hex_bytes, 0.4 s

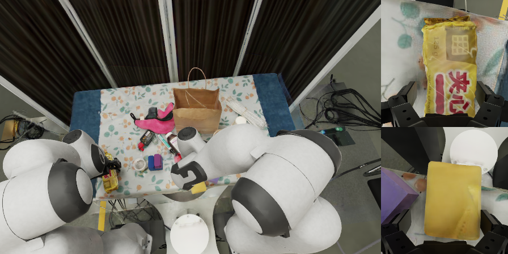R 11 1016 181, 12 95 -28, -95 2 -31, 85. L -402 1017 196, 8 98 -20, -95 1 -31, 73. Camera 1045, -2 92 39, 100 2 0

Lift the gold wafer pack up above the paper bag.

7FF8027F78047FB7F97097F88007FD7F57FF8026C5
